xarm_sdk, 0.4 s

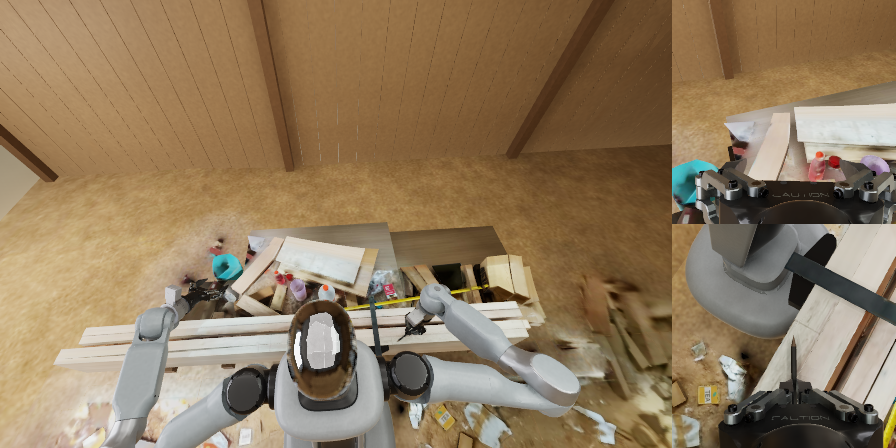R 208 -318 235, -11 18 -98, 87 50 0, 5. L 417 457 410, 75 -29 -59, -35 -94 1, 101. Camera -109 -35 1417, 62 -1 -78, -6 -100 -3
right.set_servo_cartesian([208.1, -318.0, 235.3, -180.0, -12.2, 119.8])
right.set_gripper_position(44)
left.set_servo_cartesian([416.8, 457.3, 409.6, 179.1, -53.5, -19.8])
left.set_gripper_position(850)

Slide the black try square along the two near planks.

right.set_servo_cartesian([208.8, -314.4, 251.0, -180.0, -11.6, 125.9])
right.set_gripper_position(355)
